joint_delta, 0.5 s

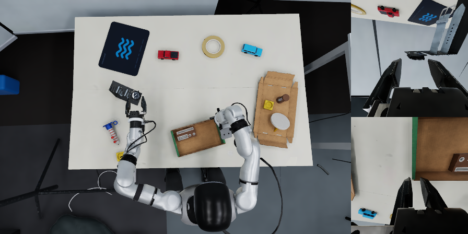R joints -110 -29 117 55 -22 -75 27, 325 -96 82, 0 -3 -100, -23 97 -3, 19. L joints -90 86 -112 0 69 30 -9, 422 273 191, 98 -1 -19, -1 99 -11, 55. Camera 224 109 1222, 11 0 -99, -4 -100 0

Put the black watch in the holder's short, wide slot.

R500500500500500500500499 L501458500574498484525499
